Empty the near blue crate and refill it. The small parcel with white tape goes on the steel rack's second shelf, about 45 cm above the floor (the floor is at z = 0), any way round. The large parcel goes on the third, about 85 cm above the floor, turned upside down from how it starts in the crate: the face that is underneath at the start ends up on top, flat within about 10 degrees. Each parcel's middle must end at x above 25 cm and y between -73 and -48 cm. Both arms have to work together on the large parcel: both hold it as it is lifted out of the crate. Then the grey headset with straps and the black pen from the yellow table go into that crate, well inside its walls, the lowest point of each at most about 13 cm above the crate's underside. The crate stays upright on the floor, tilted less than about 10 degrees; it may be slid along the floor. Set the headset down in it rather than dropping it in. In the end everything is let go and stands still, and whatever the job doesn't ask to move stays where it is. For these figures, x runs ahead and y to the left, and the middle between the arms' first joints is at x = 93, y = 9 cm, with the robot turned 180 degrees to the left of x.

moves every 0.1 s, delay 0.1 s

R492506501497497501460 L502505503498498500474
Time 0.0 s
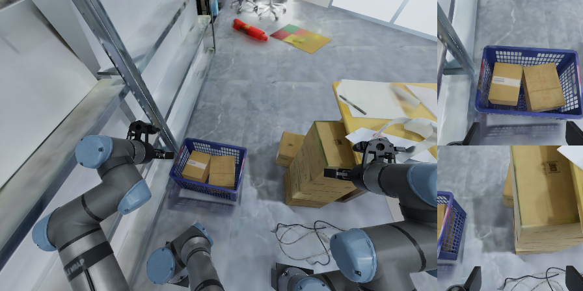C557 R595645310507589544599501483088 L431644339509587548598500481088

R484512501494494502460 L504510506497496499474
R470521502489488504460 L507518512494493499474
R459527503486484506490 L510525517492490498490
R446535503481478508460 L515535524491486499489
R437541503478474509460 L520543530489482499500
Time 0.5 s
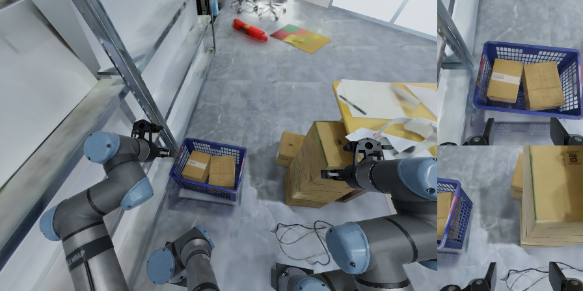C557 R589650311501593538600503491053 L433647341508589545599499486061

R428547505475469511460 L528555536489477499500
R421552508473466513460 L534564541489473499500
R422557516475463514466 L538575544490468499500
R424560524476462514481 L540582544490465499500
R436565538482462513492 L535589541491462498500
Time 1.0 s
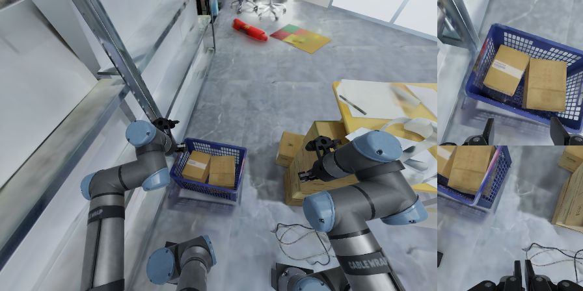C557 R568664313482598510597515521008 L440664352499594535599497511061

R447570550487463513493 L529592537491461498500
R460574561493465510500 L520592532491461496500
R471577568498467508500 L512590528491462495500
R476578572501469504500 L507586525492464494500
R478579573503469501500 L505582524492465493500
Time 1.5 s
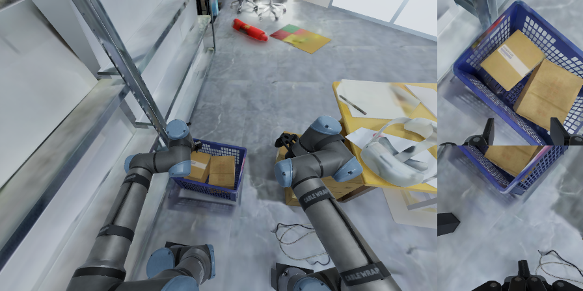C557 R553685328472595489580530552000 L448691363491597523587497549061

R474580572505470497500 L505579524493466493500
R470581571505469495500 L505577525493466493500
R463581568506469492500 L507575525494467492500
R458581565506469491500 L508573525494467492500
R452580561507469489500 L509571525495468492500
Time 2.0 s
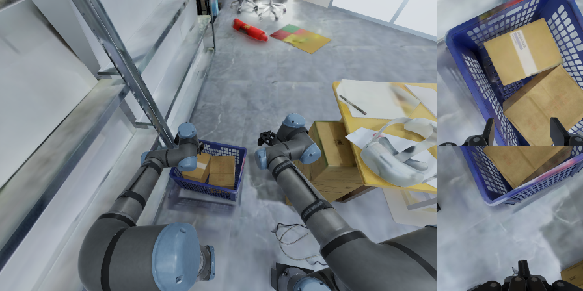C557 R545708350479597485560525576000 L449715370492599512564496577061

R448580558507469488500 L510570524495469492500
R443578554508470487500 L510569522495470493500
R439578550508470487500 L511568521495470493500
R438573544508472487500 L511565519495472493500
R437569539508473488500 L510561518496473494500
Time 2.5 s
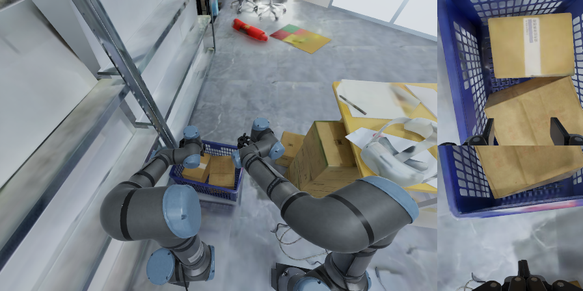C557 R529732367495599488536513593000 L452735377497600505536497593061

R442561532507477489500 L510555515496477494500
R446554527507479490500 L508549513496479495500
R454544521506483491500 L507540510497483496500
R461537516505486492500 L506533509497486497500
R472525511503490495500 L504523506498490498500
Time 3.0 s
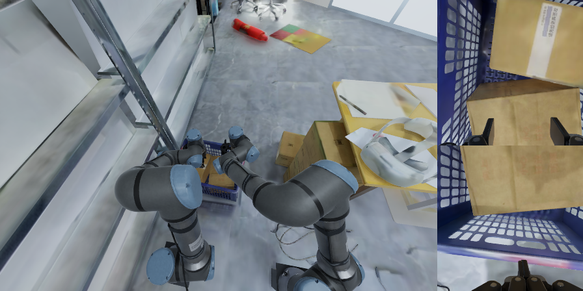C557 R513749377508600496514503599000 L455751381502600500513500599061

R482516507502494497500 L502515505499494499500
R490509504501496498500 L501508503500497499500
R494505502 L501504502
R497503501 L501502502
R498502500
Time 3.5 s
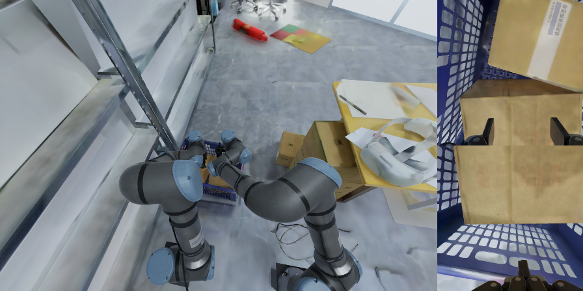C557 R507754379512599499507500600000 L456756382503600499507501600061

hold
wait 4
R498506496 L497505496500499502500
R496512493 L494512491500499504500
R497526493 L494525491500499504500
R499537494 L495537492500500504500
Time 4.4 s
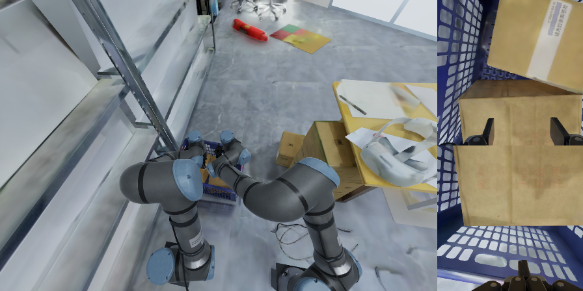C557 R506756379513599499506500600000 L455757382502600500506500600061

R501550496 L498550495
R503560497 L499560497
R505563498 L500563498
R506564498 L500564498
R508558498 L500558498
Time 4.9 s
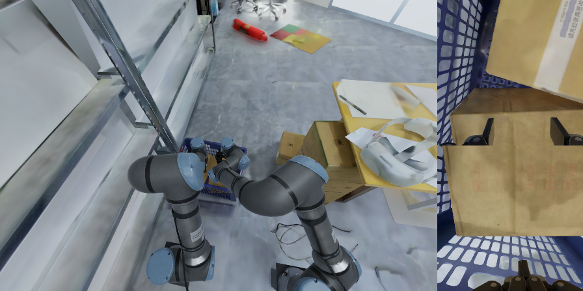C557 R506770378513599499506500600000 L454772381500600500506500600061

R509552499 L500552498
R508542499 L500542498
R506535499500500501500 L500534499
R505527499 L500526500
R503521499 L500520500
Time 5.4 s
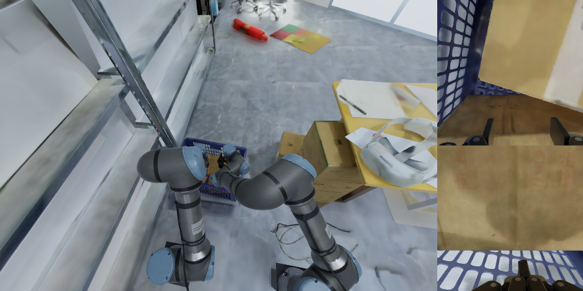C557 R508785377512599499506500600000 L454787380500600500506500600061

R502517499500500502500 L500516500
R502515500 L500514500
R501517500500500504500 L501516500500500499500
R500519500500500505500 L501518500
R500521500500500506500 L501520500
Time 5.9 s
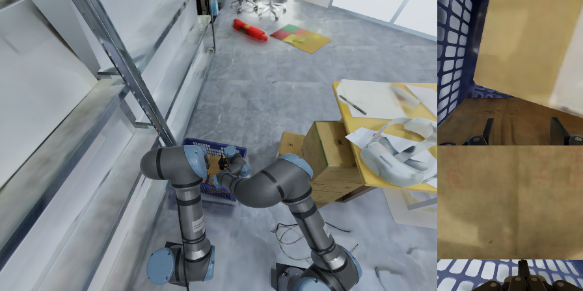C557 R508790377510599500506500600000 L454792380500600500506500600061

R500523500500500507500 L501522500500500498500
R500518500500500506500 L501517500
R500513499500500504500 L501512500
R501507499 L500507500
R501504499 L500503500
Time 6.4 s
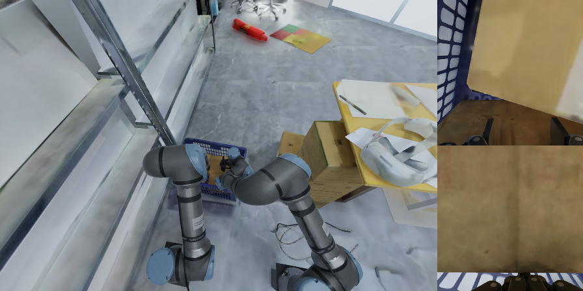C557 R508796377504600500506500600000 L455797380501600500506500600061

R501502499
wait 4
R499500500500501501500 L503499500
R496500501 L506499500500500499500
R493500501500500502500 L509499500
R491500501500500503500 L511499500500500498500
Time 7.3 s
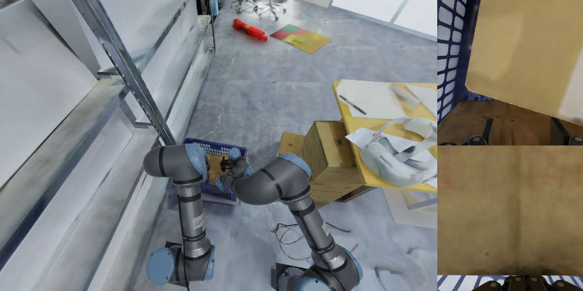C557 R508797377503600500506500600000 L455798380502600500506500600061

R489500502500500504500 L512499500500500497500
R488499502500500504500 L513499500500500497500
R489492502501500504500 L511492500
R490484501501500503500 L510485499
R491471501501500503500 L509472499
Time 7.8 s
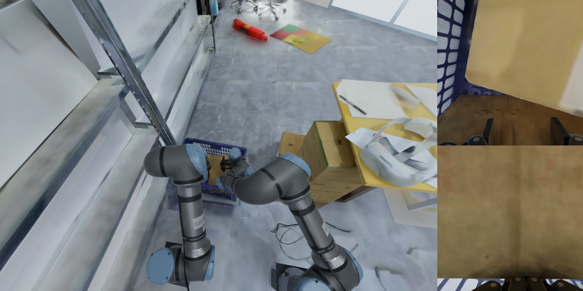C557 R507797377501600499507501600000 L457798380503600499506500600061

R491458501501499504500 L508461499
R491443501501499504500 L507447498
R491432500501499505500 L507436498500500497500
R491419500501499505500 L507422498
R491408499501499505500 L507412498500500497500
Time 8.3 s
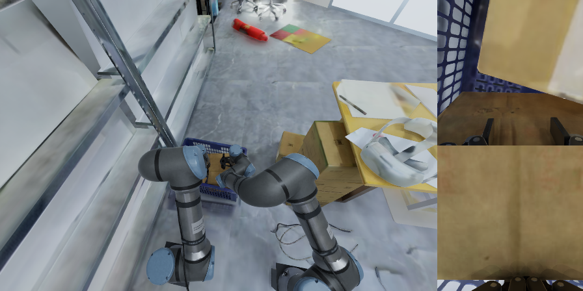C557 R507785377499600500507501600000 L457786380504600499506500600061

R492399499501499505500 L508402498
R492392499501500505500 L508396497
R491388499501500505500 L508392497
R491385499501500505500 L507389498500500497500
R491384500501499505500 L507388498
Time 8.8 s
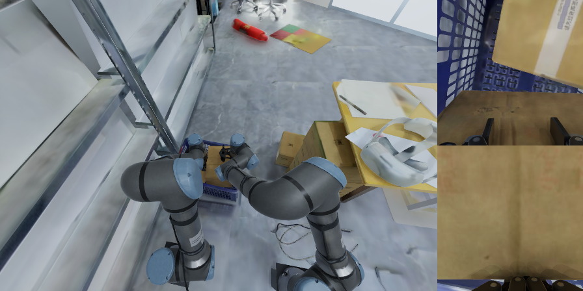C557 R507757377495600500507501600000 L457757380505600499506501600061

R490383500501499504500 L507387498500500497500
R487382501502498503500 L504388496502499497500
R483382501504496503500 L500388495503498497500
R472386501510492502500 L490392489509493497500
R461391502516488502500 L480396483514489497500
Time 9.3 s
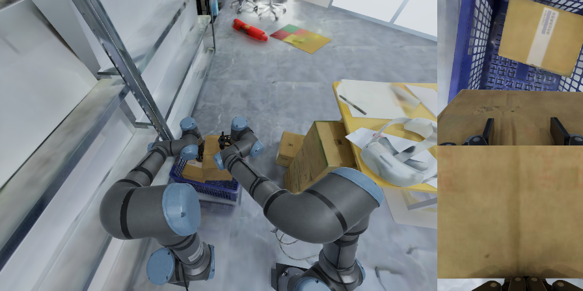C557 R506724377493600501506500600000 L457724379506600500505499600061

R451407502522483502500 L470412477520485497500
R444421503526480503500 L464427473524482498500
R438439504529477505500 L461446471527480499500
R434454503530476506500 L459461471529479500500
R433466504531476507500 L459473472529478502500
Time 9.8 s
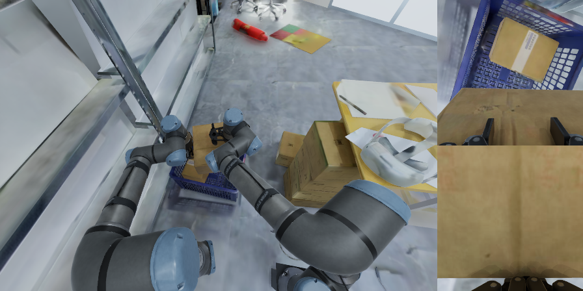C557 R496699379490597521490478597000 L446699373506598521489479597061

R433475503531475508500 L460480472529478503500
R433480503530475510500 L461485473529478505500
R432483502530475511500 L462487473528478506500
R430484501529475513500 L463488474528477508500
R430485501528474514500 L464489474527477509500
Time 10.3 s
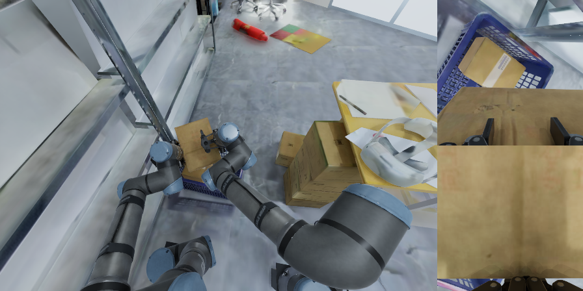C557 R482693382477587543472451583000 L434693366495588546471454584061

R430487500526473515500 L466489474527477510500
R429487498525473516500 L467488474526478511500
R428487496524473517500 L468487473525478513500
R428487495523472518500 L469487473524478514500
R427487494522472520500 L470486473523478515500
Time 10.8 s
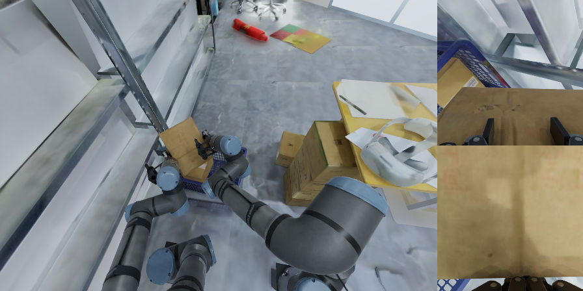C557 R462689385450565557463425554000 L421690357469569565460428557061

R426487493521471520500 L470486474522478515500
R422487492519472521500 L467487477520479515500
R418489491518474521500 L463489479518480516500
R420491492515477519500 L462491485516483515500
R423493493513479518500 L461493489514486514500
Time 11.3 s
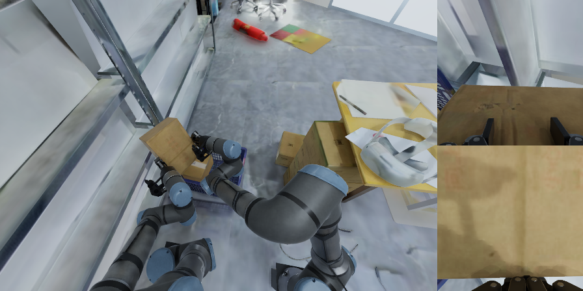C557 R443685387425541552469409527000 L410686349444548568463412531061

R428496492510483515500 L462495494511489512500
R433497491508486513500 L462497497509491510500
R441499491506489511500 L466498499507494508500
R448499491505491509500 L471499501505496506500
R461500490503493506500 L480499502504498504500
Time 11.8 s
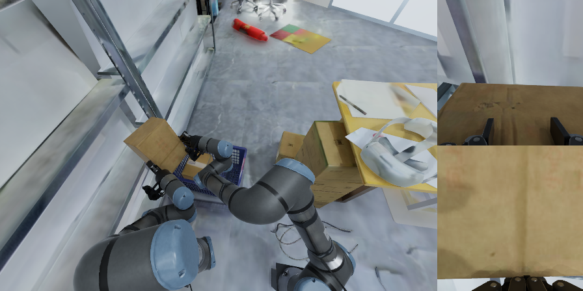C557 R425684389413523543480403512000 L398685347430533564471406517062

R472499490502495504500 L489500503503499503500
R480499488501496502500 L495500503
R485499488501497501500 L500500503
R487499488500497501500 L501499503
R488499488500497501500 L502499503
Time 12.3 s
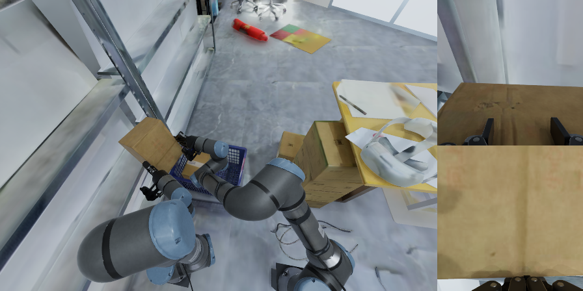C557 R420684389411519541483402510000 L394685347428529563474404514062

R489499489 L503499504
R490499489 L504499505
R490498489 L504499505
R490498490 L504498505
R490499490 L504498505
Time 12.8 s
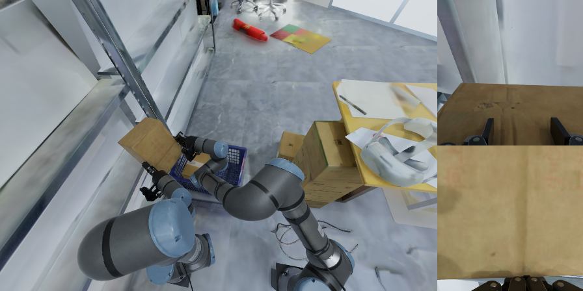C557 R419685389411519541484402510000 L394685346428529563475404514062

R490499490 L504498505
R491499489 L504498505
R491499489 L504498505
R491499490 L504498505
R491498490 L504498505
R491498490 L504498505
R485499491501497502500 L499498506501502501500
R479499492502497503500 L494499507502501502500
R469500493503496506500 L485499508503500505500
R461500495504495508500 L478500509505500507500
R451501496505495510500 L468501510506500509500
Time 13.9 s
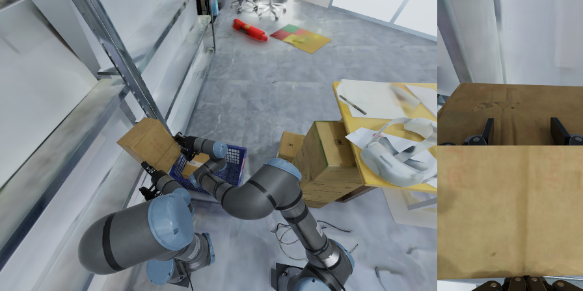C557 R417685389410516541486401508000 L391685347427527563476404513062

R442502497506495512500 L459502511507500511500
R435504498507495514500 L451504513507500512500
R429505499508495515500 L445505514508501513500
R427507500508495516500 L443506515507501514500
R427508499508495516500 L442507514507501514500
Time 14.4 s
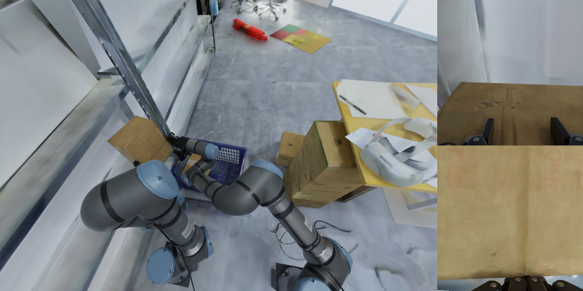C557 R403686393408502539498400501000 L378686349423514563487401507062

R432509498507496513500 L447509513506501512500
R437510496505496511500 L452510512505501510500
R446511495504497508500 L460511511504501508500
R454511494503497506500 L468511510503502506500
R464512492502497504500 L477512508502502504500
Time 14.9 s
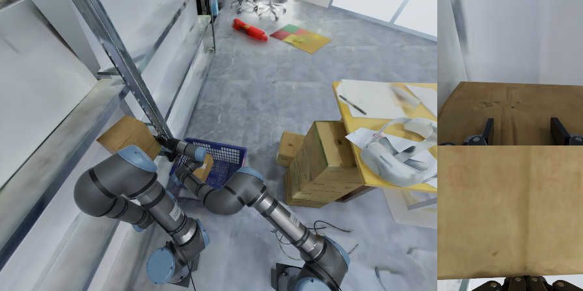C557 R386689396408488537511401495000 L362689352422502563498400501062

R471512491501497503500 L485512507502502503500
R480509494501497502500 L490509503
R487506497501497501500 L494506499
R493503501 L496503496
R497501505 L496501493
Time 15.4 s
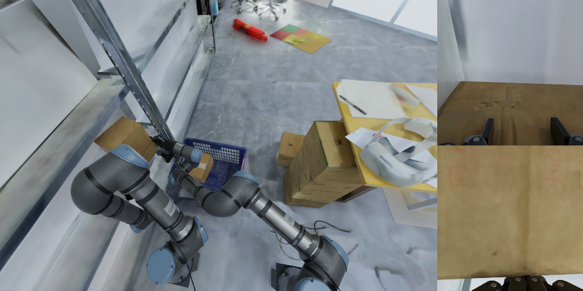C557 R380692397408485536514401493000 L356692353422499563501400499062

R501501509 L497501491
R504501513 L496500489
R504494513499499498500 L495496490498501495500
R503488511498499496500 L495491492496502491500
R500482508496498493500 L495485494494503486500
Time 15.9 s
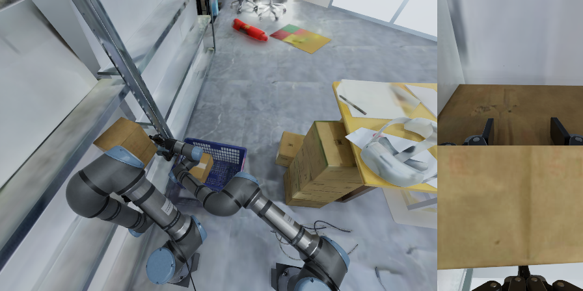C557 R380692399407485534513401494000 L355692351423499564501400500062

R499476506495498491500 L496480496492504482500
R498470504495498489500 L497478497491504480500
R498469503495497489500 L497477498491504479500
R497469502495497488500 L498477499491504479500
R497469502495497489500 L498477499492504478500
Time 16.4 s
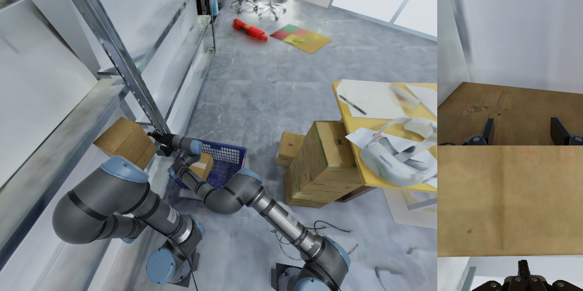C557 R380687402405496532504400499000 L353686350427518566484402508062

R496470501495497489500 L499476500492504478500
R496469501495497489500 L499475500492504478500
R495469500495497488500 L499474501492504477500
R495468499494497488500 L499474502492504477500
R494467498494497488500 L500473503492504476500
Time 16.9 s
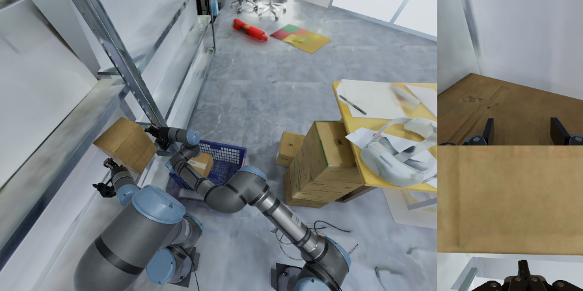C557 R379680402405508529493400504000 L352680350435537566465408517062

R494467497494497488500 L500473504492504476500
R494469496495497489500 L501475505493503478500
R494471495495498490500 L501477505494503481500
R495477496497498493500 L501483504496502486500
R496483496498499496500 L501488502497501491500
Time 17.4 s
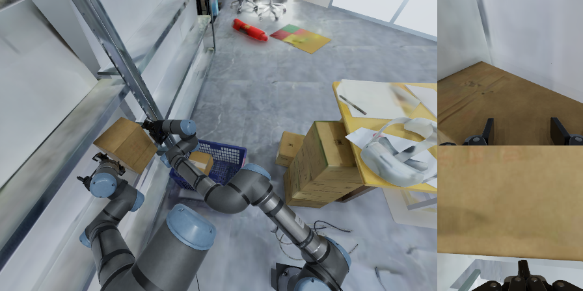C557 R377672402406523526479403510000 L352672352450558565444422527062

R496488496 L501493501498501495500
R497491496 L501496501
R497492497 L501498501
R498493497
R498494498
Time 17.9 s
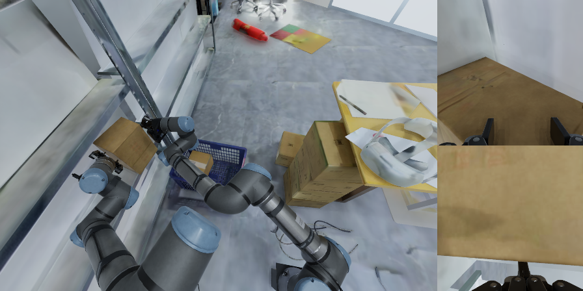C557 R376670402407526525476404512000 L352670352454562564439426529062

R499495498
R499497499
hold
hold
hold
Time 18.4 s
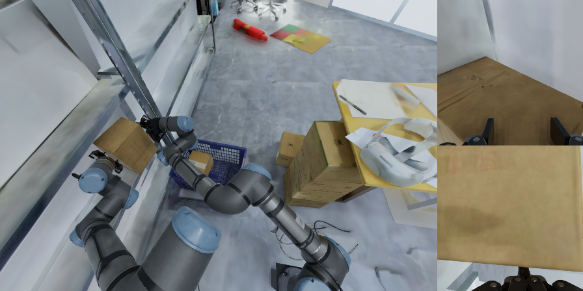C557 R376668401407526525476403511000 L352670352455562564439426529062

hold
R501502501
R501502501
hold
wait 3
R499502496 L500501503500499500513
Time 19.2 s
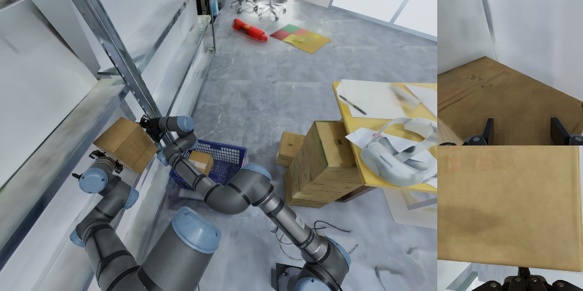C557 R376668401407526525477403511000 L352670352455562564439426529062

R496502491 L500502506500499500513
R494501487 L501502508500499500513
R492497483 L502501509500500500513
R491496481 L503500510
R491496480 L504499510
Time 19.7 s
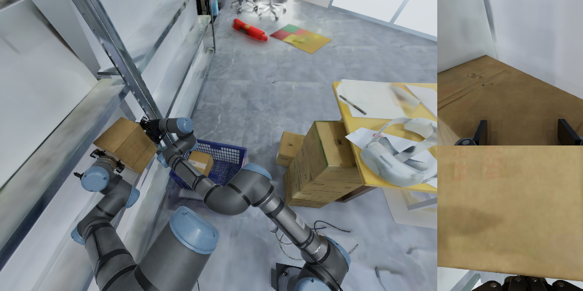C557 R375670399407526525476404512000 L352671354454562564439426529075

R498493482 L508496507501500502500
R504490482501499502500 L514493504502501504500
R516488481500497501500 L525491501504502506500
R526487480500497501500 L536489499505502508500
R542488478499496500500 L550488497506504510500
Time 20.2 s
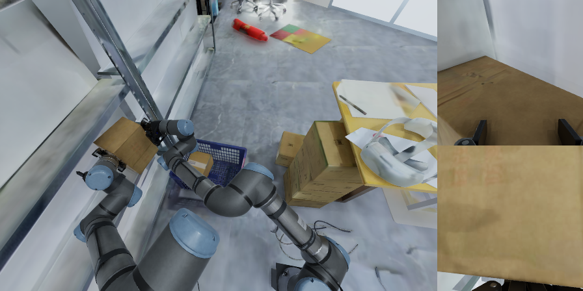C557 R378669397407526527477403512000 L354670354452561563441424528075

R554489477498495500500 L562489496507504512500
R570491475497495498500 L576490496508505514500
R581492474496495498500 L588491496509505515500
R591491471495494497500 L597490494510506517500
R597490470495495497500 L603489492511506518500
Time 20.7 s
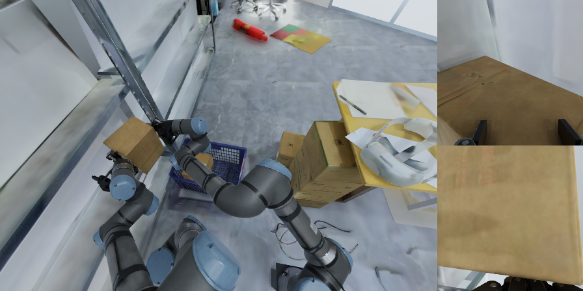C557 R396667393407528523475404514000 L372668351447550569452416525075

R600484470495495497500 L605483492512506519500
R601478471496496497500 L606476493513507520500
R595462472497497499500 L601460494514507521500
R590448475 L596446497515507522500
R574429478500500502500 L581428498516507522500
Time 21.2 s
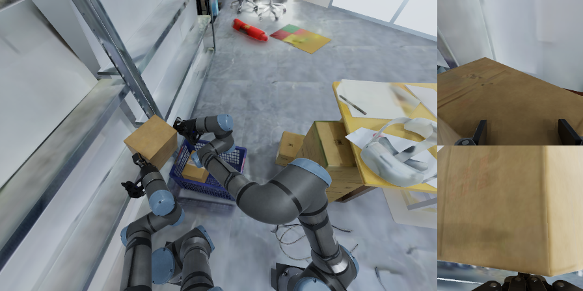C557 R424664387407532519471406517000 L397664347443533575470406519075

R559414479501501504500 L567413499517507523500
R543402482503502505500 L552401501517506524500
R532394484503503506500 L542394503518505525500
R521389485504502506500 L531389503518504525500
R513386486504501506500 L524386502518503526500
